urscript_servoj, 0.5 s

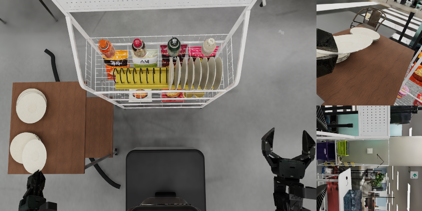R joints 85 -25 -43 -152 -48 -15 -10, 319 -410 365, 100 -10 -1, -10 -100 0, 94. L joints 88 16 46 -116 -17 -19 -3, 115 563 116, 79 22 -57, -42 -48 -77, 3. Camera 313 -10 1097, 10 3 -99, -1 -100 -4
servoj([1.4812, -0.4439, -0.7518, -2.6454, -0.8297, -0.2617, -0.1831]) # right
rq_move(0) # right
servoj([1.5397, 0.2726, 0.8105, -2.0289, -0.3001, -0.3354, -0.0469]) # left
rq_move(246) # left

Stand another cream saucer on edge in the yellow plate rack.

servoj([1.6360, 0.2624, 0.8213, -2.0467, -0.2096, -0.4343, -0.0314]) # left
rq_move(255) # left
